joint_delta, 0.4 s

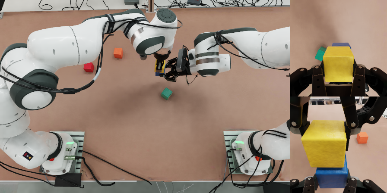R joints 15 17 28 -133 121 150 -154, 398 -51 150, 16 83 -53, 98 -19 0, 50. L joints -34 31 -25 -89 13 116 -142, 394 -37 219, 0 1 -100, 98 -18 0, 49. Camera -59 21 1036, 33 3 -94, -1 -100 -3

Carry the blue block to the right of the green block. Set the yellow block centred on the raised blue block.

R500500500500500500500459 L499510502498504516497459
